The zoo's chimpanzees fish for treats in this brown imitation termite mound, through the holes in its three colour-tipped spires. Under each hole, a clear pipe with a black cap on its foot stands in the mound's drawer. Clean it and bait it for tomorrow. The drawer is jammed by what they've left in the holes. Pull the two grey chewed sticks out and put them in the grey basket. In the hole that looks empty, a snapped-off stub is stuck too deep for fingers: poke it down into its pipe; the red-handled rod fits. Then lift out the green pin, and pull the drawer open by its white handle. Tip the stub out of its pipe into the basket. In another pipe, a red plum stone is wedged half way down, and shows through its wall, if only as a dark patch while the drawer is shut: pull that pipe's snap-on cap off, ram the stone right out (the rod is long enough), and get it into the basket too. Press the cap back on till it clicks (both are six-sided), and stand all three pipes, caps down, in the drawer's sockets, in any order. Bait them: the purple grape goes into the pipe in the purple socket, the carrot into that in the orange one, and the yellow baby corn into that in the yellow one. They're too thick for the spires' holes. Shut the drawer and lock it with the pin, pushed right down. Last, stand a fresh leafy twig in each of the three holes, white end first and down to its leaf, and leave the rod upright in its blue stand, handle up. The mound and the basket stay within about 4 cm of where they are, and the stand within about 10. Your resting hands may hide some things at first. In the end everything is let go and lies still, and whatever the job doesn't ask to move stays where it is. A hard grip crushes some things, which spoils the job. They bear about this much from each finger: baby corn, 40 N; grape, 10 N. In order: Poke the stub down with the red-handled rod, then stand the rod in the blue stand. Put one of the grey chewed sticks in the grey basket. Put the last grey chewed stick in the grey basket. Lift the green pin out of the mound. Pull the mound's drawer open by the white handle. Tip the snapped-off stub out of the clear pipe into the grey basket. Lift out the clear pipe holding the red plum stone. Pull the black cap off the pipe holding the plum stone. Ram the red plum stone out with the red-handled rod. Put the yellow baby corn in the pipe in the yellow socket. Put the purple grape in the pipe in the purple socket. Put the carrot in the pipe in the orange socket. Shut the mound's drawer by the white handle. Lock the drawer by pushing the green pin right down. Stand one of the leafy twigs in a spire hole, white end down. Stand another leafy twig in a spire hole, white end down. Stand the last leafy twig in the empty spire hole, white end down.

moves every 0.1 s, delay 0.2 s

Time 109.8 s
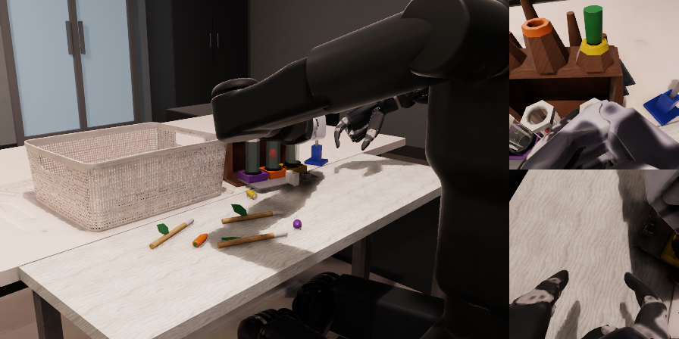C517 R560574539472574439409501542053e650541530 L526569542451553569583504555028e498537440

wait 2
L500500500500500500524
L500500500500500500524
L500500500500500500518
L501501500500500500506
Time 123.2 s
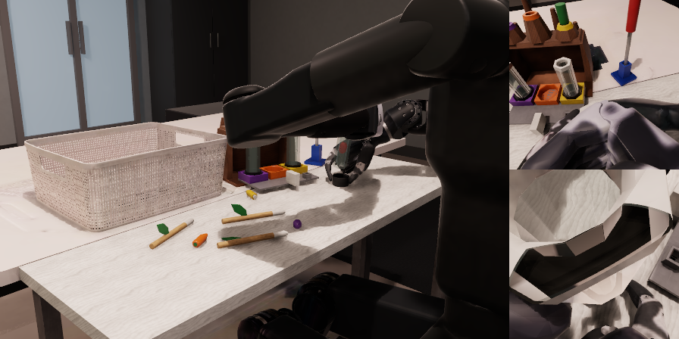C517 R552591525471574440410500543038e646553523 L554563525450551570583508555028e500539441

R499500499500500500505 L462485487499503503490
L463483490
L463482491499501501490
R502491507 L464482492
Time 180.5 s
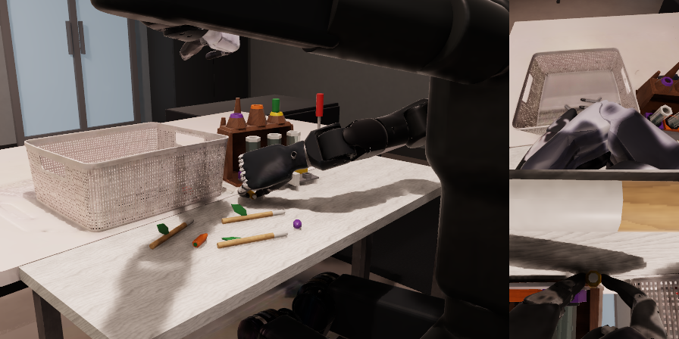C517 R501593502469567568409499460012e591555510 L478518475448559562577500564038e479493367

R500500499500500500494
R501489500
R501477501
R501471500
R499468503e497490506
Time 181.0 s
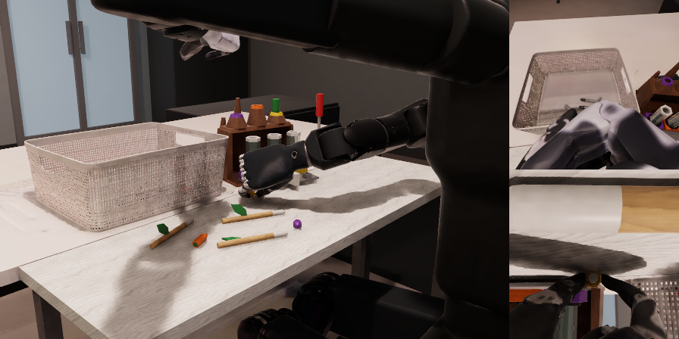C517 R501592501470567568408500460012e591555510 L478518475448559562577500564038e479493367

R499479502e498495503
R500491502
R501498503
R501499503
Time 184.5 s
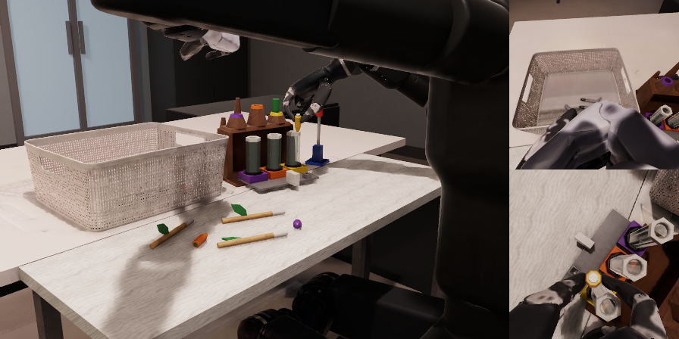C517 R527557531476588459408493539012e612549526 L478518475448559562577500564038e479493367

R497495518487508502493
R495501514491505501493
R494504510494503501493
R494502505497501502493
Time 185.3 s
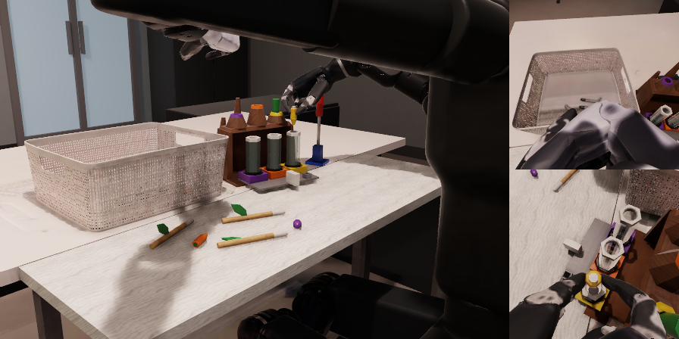C517 R525555540466575443414500551012e611546528 L478518475448559562577500564038e479493367

R500508502
R500505502
R500504501
R499503501
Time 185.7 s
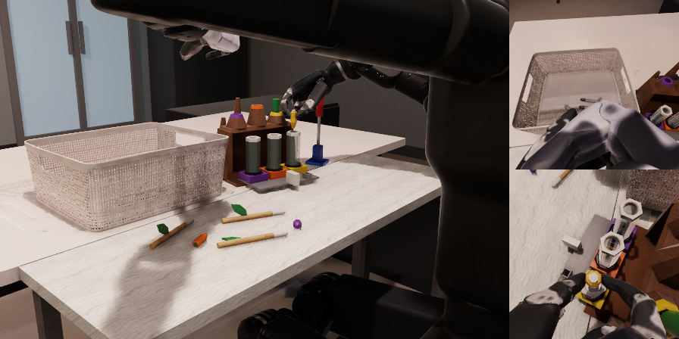C517 R525557541467575443414501551012e611545528 L478518475448559562577500564038e479493367

R499502500
hold
R500502500
hold
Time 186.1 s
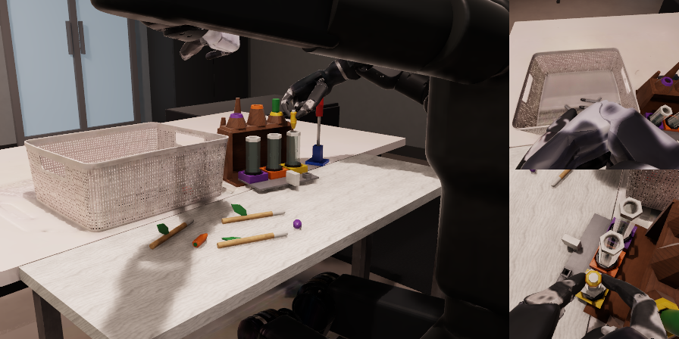C517 R525557541466575443414501552012e611546528 L478518475448559562577500564038e479493367

R500505500
R500509499
R501508499
R501508499
R501508500
R500507499
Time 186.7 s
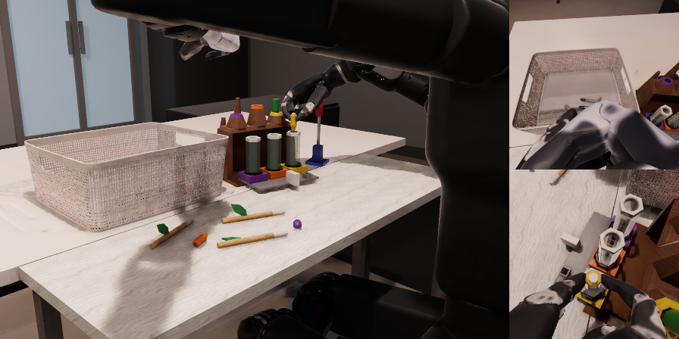C517 R525559541466575443414500552012e612546528 L478518475448559562577500564038e479493367

R500508499
R500509500
R501508500
R501505499
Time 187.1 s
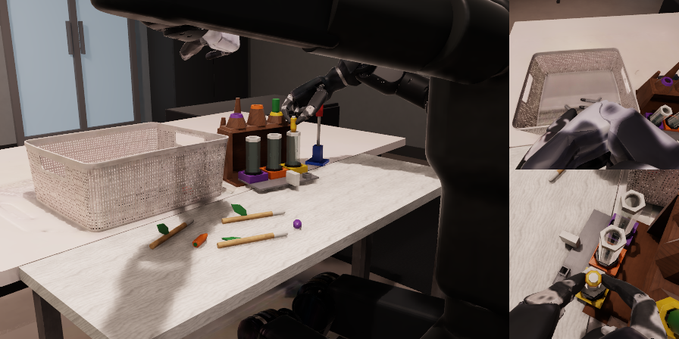C517 R525561541466575444414500552012e612547527 L478518475448559562577500564038e479493367

R500502499
hold
hold
R500501500501500499517
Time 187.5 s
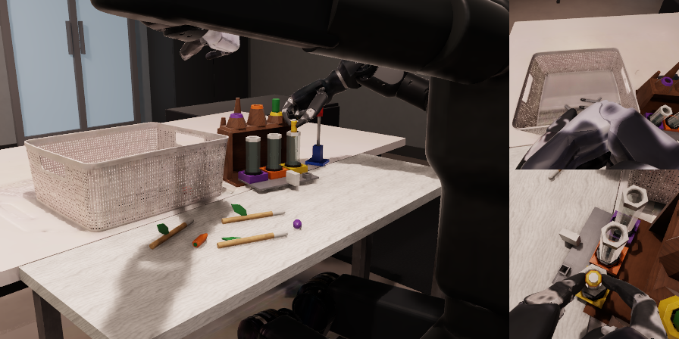C517 R525563541466575443415501552012e612548527 L478518475448559562577500564038e479493367

R500501500501500499517
R500500499500500500511
hold
hold
hold
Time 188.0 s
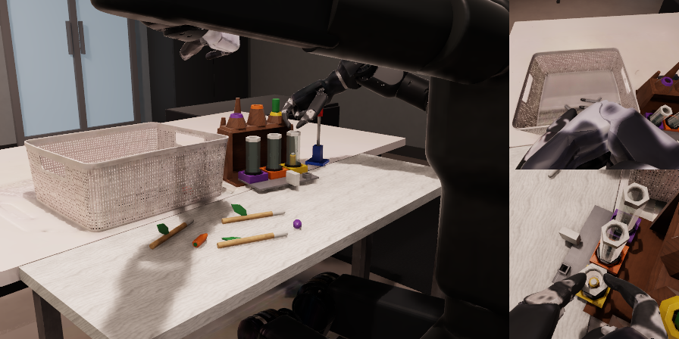C517 R525563541467576444414501552016e612548527 L478518475448559562577500564038e479493367

R505490491
R510481481501500500500
R509488471504499501505
R507500468505498502505
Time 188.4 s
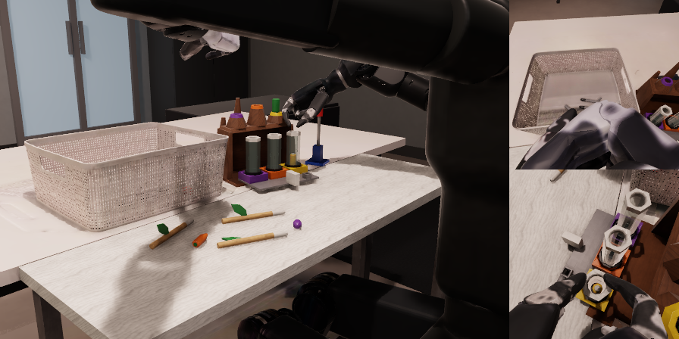C517 R526561538467575443415501552016e613549526 L478518475448559562577500564038e479493367

R506509463504498502500
R504509472
R500508464500496502500
R500510463502494502500
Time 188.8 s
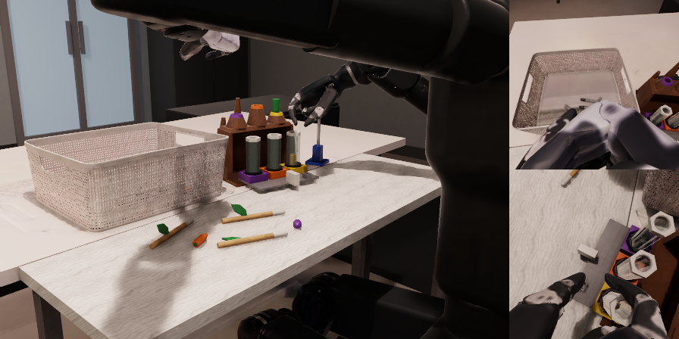C517 R529560528466579450414496551018e615555522 L478518475448559562577500564038e479493367

R500510458503493502500
R501509471503495501500
R500508468503493501500
R499508466505492501500
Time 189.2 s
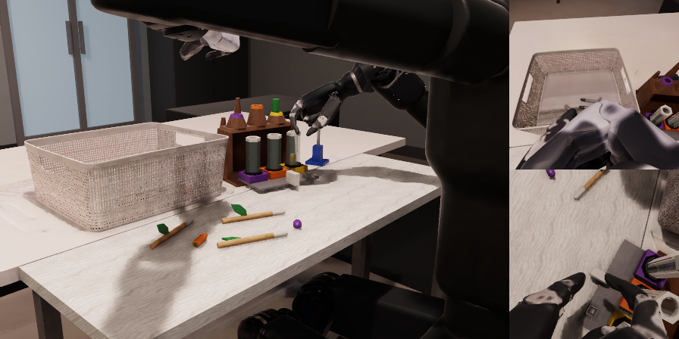C517 R529562515467581451411491545018e613563515 L478518475448559562577500564038e479493367

R498508460506491501500
R499505472504494501500
R499505472503493501500
R498508469504491501500e493511483
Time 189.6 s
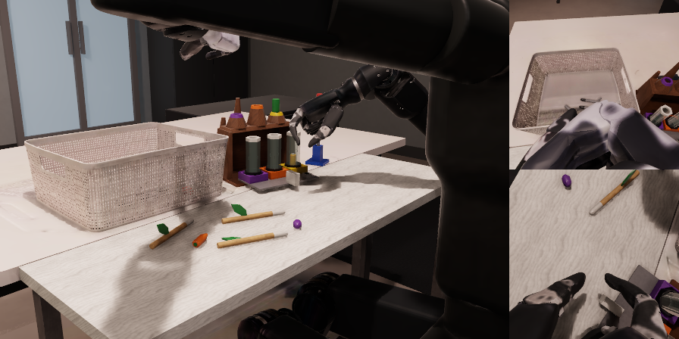C517 R529565503471584453407488535018e613566510 L478518475448559562577500564038e479493367

R497509462505490501500e491512480
R498506470503493500500
R498506469502493499500
R496507468502492499500
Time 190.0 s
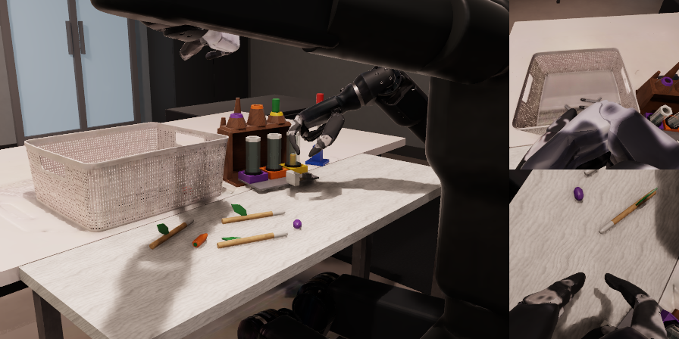C517 R528568492475586456404485525018e610570505 L478518475448559562577500564038e479493367

R495509461502490498500
R497506473501494499500
R495506474499495497500e485505482
R492510471497495494500e481505478
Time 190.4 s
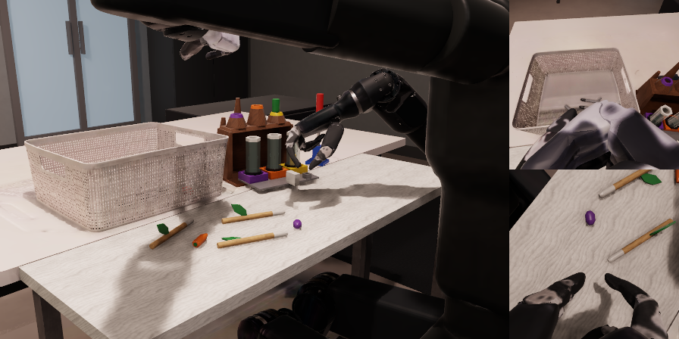C517 R527571481480588457402486516019e608571502 L478518475448559562577500564038e479493367

R489512462495494493500
R492508473497496495500
R494510477497497496500
R494513481497498496500
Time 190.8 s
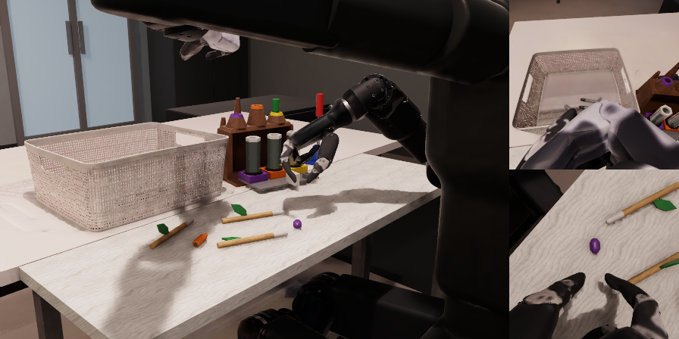C517 R524575469490588453401493508019e601573494 L478518475448559562577500564038e479493367

R494515481497498495500
R495511485497499496500
R497511491e499505486
R499512497e503506487
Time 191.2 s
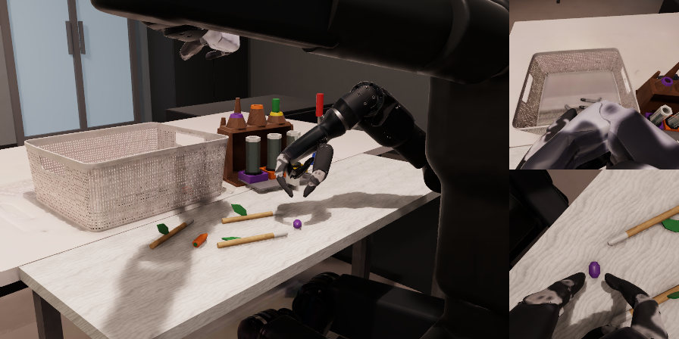C517 R522579462496586450400499505019e599574490 L478518475448559562577500564038e479493367

R500511498
R500510500
R500509500
R501509500
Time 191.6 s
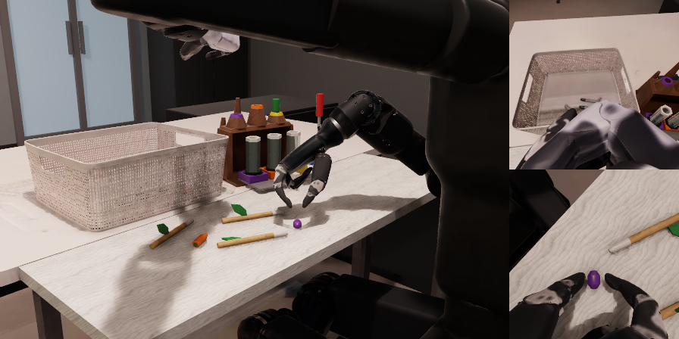C517 R522583460498586449400500505019e599575486 L478518475448559562577500564038e479493367

R501509500
R501508501
R501505501
R501503501
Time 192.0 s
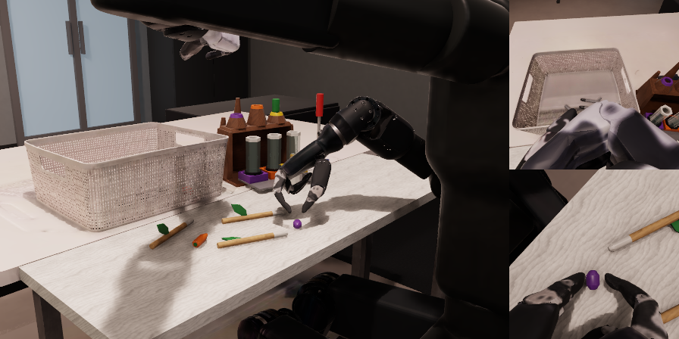C517 R522586460497586448400500506019e600576485 L478518475448559562577500564038e479493367

hold
hold
R501506501500499500509
R501510500500499500509
R502509501500500499506
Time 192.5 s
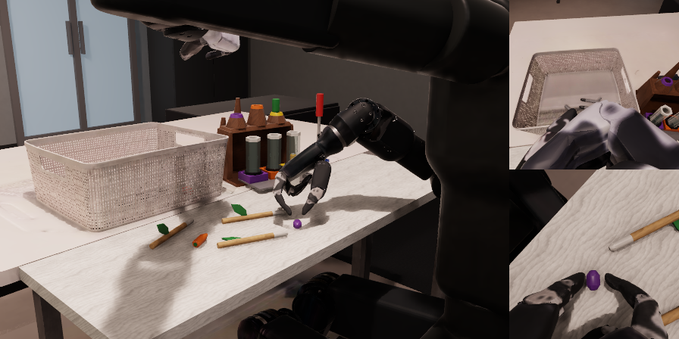C517 R522587460497586448400500506020e601577485 L478518475448559562577500564038e479493367

R502508501500500499505
R501508501500500500505
R502507501
R502506501
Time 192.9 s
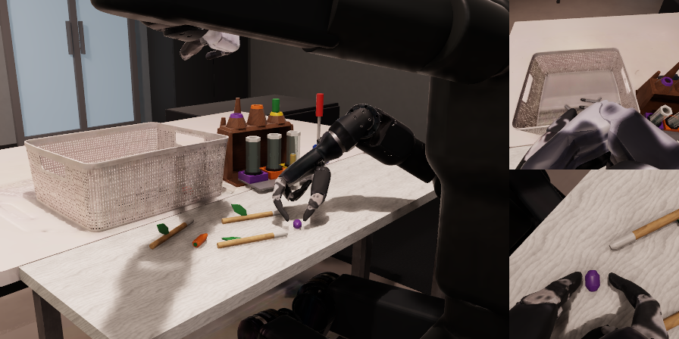C517 R522590460497586449400500505026e602577485 L478518475448559562577500564038e479493367

R501506501
R501506501
R502506501
R502504501
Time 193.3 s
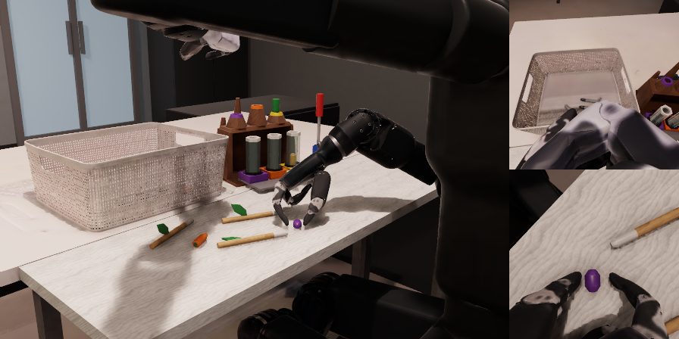C517 R522592460497586449400500505027e603578484 L478518475448559562577500564038e479493367

R502503501
hold
hold
hold
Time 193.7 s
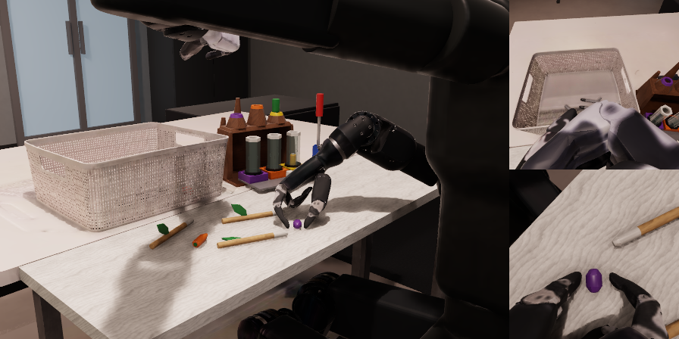C517 R522593461497586449400500505027e604578484 L478518475448559562577500564038e479493367

hold
R500501500500500499481
R500500500500500499481
R500500500500500500492
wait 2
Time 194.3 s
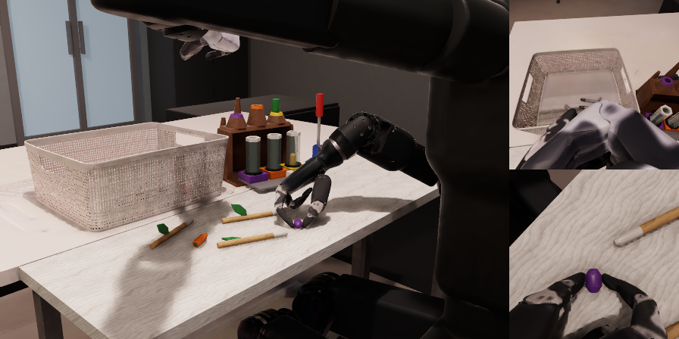C517 R522593461498586449400500505015e604578484 L478518475448559562577500564038e479493367

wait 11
R499494500
R498487501
R498479500
R496473500
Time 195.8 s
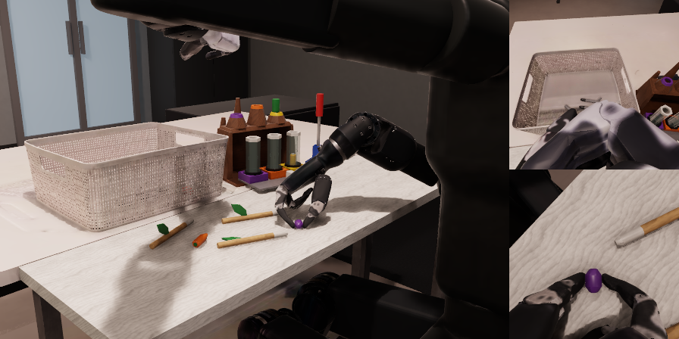C517 R523593460498586448400501505014e604578484 L478518475448559562577500564038e479493367

R496480500
R496490500
R499497499
hold
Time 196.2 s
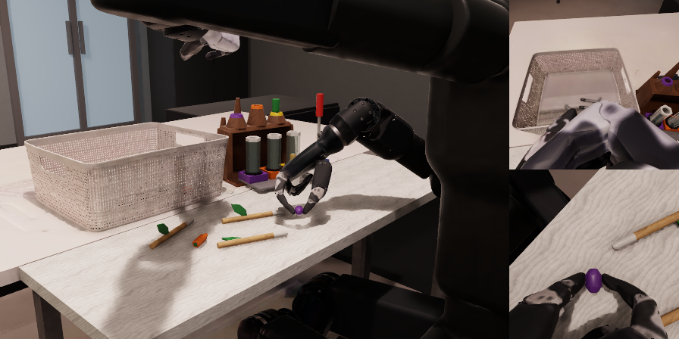C517 R522586461499586448400501505014e601576486 L478518475448559562577500564038e479493367

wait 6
R497496511509499502500
R495493522517497502500
R493488526520496503500
R492487529521496503500
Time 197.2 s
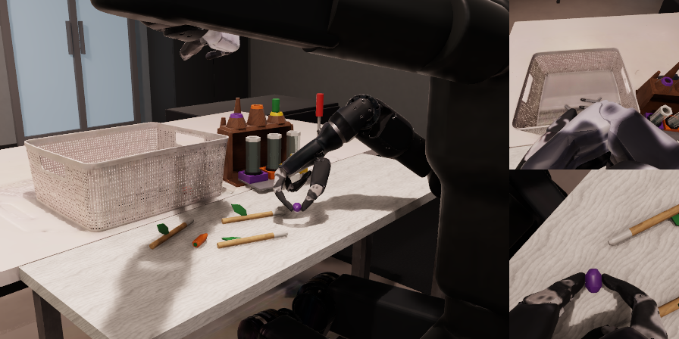C517 R521585463497589454400500505014e599575487 L478518475448559562577500564038e479493367

R492487528521496503500
R492487529521496502500
R492487528520497502500
R492486529521497502500
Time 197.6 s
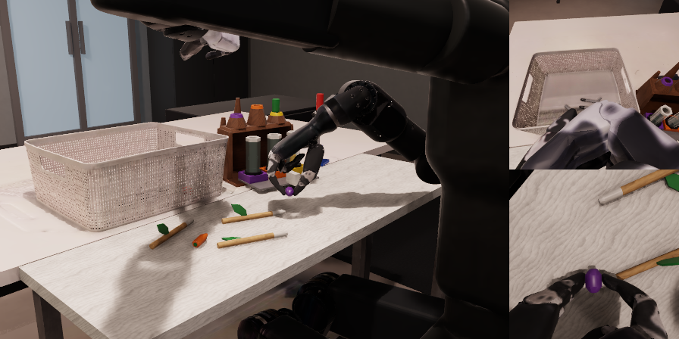C517 R518581473496598479400495500014e595569496 L478518475448559562577500564038e479493367

R492488529521497502500
R492488530520497502500
R492488529520497502500
R491487529521497503500
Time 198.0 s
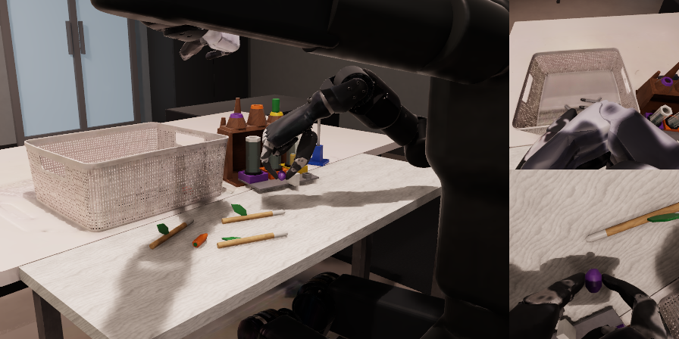C517 R515576483493600506400493494014e591563502 L478518475448559562577500564038e479493367

R491487528520496503500
R492488529520496502500
R493488530521497501500e498477521
R493488529520497502500e499477521
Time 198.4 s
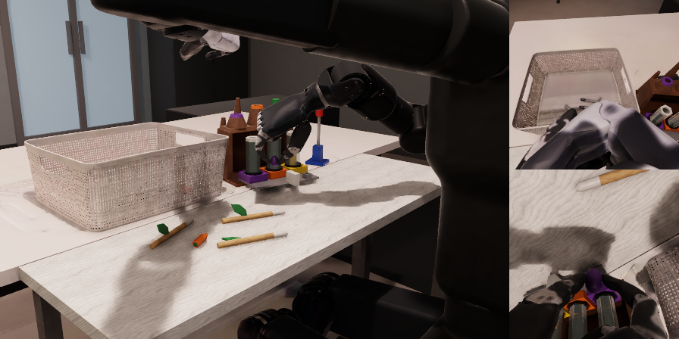C517 R512571493488594531401491487014e589557508 L478518475448559562577500564038e479493367

R492486531521497502500
R493487532521498502500
R493488530520497502500
R493489529519497501500
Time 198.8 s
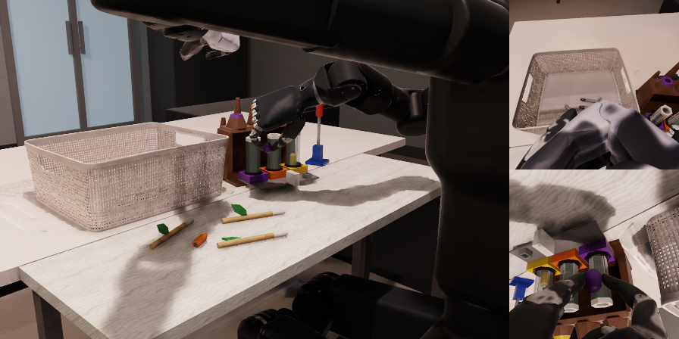C517 R509567503483582555402492481014e589550514 L478518475448559562577500564038e479493367

R494489530520498501500
R494489529520498501500
R494490528519497501500
R494491526517497501500
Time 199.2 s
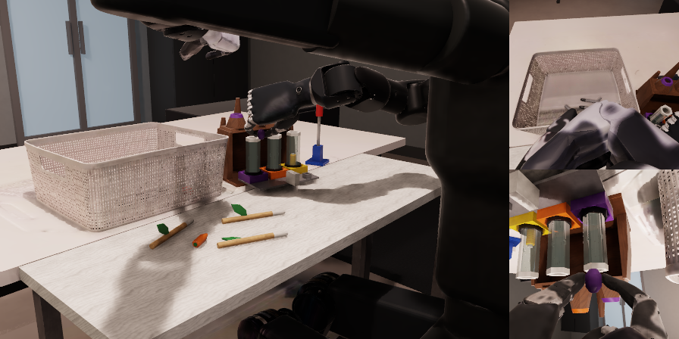C517 R505562513478564574403495476014e590545518 L478518475448559562577500564038e479493367

R497495521513499500500
R498501517508500500500
R496504514506499500500
R497506514505500499500
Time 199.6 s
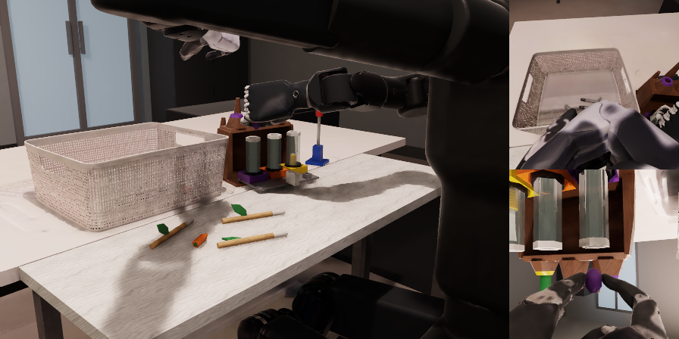C517 R503558521474547584404497472014e591542521 L478518475448559562577500564038e479493367

R498506512503500499500
R499507507
R500508503
R500510501
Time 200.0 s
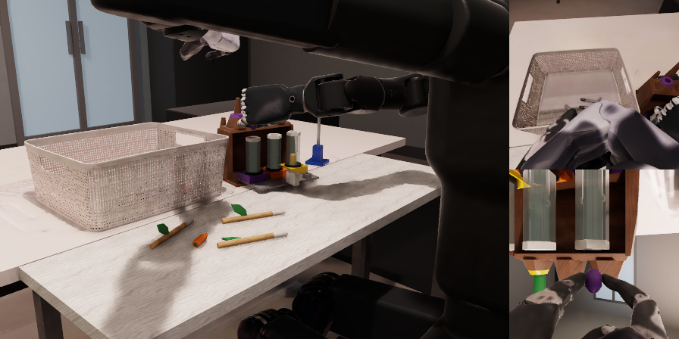C517 R501560525474543586404499471014e591542521 L478518475448559562577500564038e479493367

R500511500
R500511500
R500508499
R501505499
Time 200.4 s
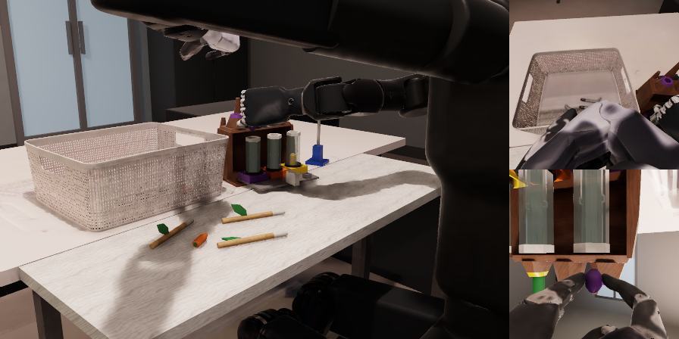C517 R501560526474541587404498472014e591542521 L478518475448559562577500564038e479493367

R501504499
R501504500
R501504500
R500503500
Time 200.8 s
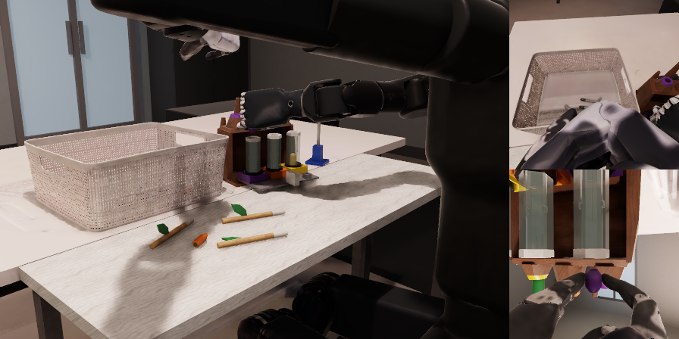C517 R501562526474542587404499472014e591543521 L478518475448559562577500564038e479493367

hold
hold
hold
hold
